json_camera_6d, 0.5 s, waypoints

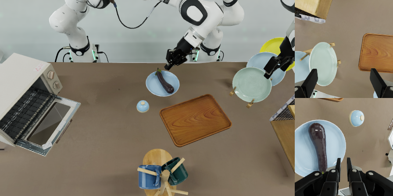R 101 -155 1048, -58 66 48, -73 -15 -67, 14. L 492 -95 816, -1 60 80, -89 36 -28, 86. Camera 901, 2 -59 -81
{"right": {"position": [0.101, -0.155, 1.048], "rotation": [0.372, 0.732, -0.571, -0.728, -0.151, -0.668], "gripper": 0.014}, "left": {"position": [0.492, -0.095, 0.816], "rotation": [0.453, 0.714, -0.534, -0.892, 0.356, -0.280], "gripper": 0.086}}

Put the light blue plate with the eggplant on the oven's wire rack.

{"right": {"position": [0.171, -0.156, 1.127], "rotation": [0.434, 0.734, -0.522, -0.708, -0.080, -0.701], "gripper": 0.029}, "left": {"position": [0.506, -0.094, 0.801], "rotation": [0.432, 0.735, -0.522, -0.902, 0.343, -0.263], "gripper": 0.086}}
